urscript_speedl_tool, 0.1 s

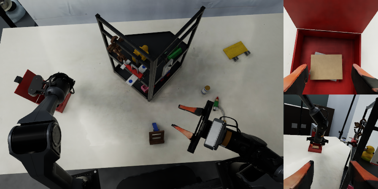R 109 609 128, -90 7 42, 40 -20 89, 55. L -386 831 273, -48 86 14, 25 -1 97, 65. Camera 874, -1 95 31, 100 1 0

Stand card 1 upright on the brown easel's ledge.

speedl(in_tool([0.000, 0.000, 0.000, 0.00, 0.00, 0.00]), a=5) # right
rq_move(112) # right
speedl(in_tool([-0.002, -0.004, 0.031, 0.00, 0.00, 0.00]), a=5) # left
rq_move(88) # left
